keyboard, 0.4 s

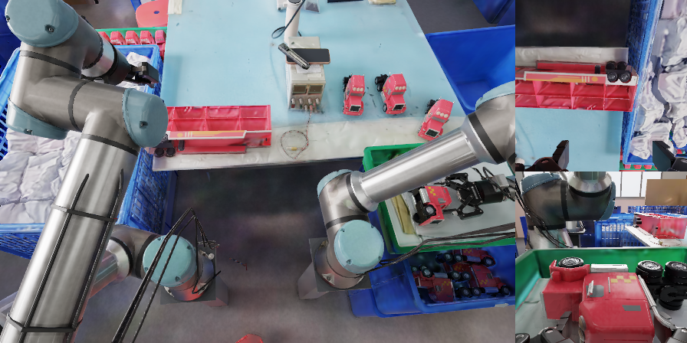R 578 893 374, -94 34 -3, -3 0 100, 87. L -298 516 511, -2 88 48, -100 0 -6, 87. Camera 930, -1 88 47, 100 1 0

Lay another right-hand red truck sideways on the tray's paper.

R> d3 r58 w31 i1 l11
